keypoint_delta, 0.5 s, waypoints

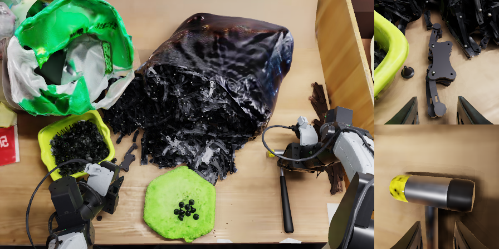R 287 866 298, -38 92 13, 92 38 1, 30. L -183 858 253, 33 57 75, 92 0 -40, 35. Camera 890, 1 90 43, 100 -1 0

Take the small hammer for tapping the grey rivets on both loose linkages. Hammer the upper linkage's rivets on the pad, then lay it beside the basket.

R495502499505502497496499496 L501502501495503500503504496
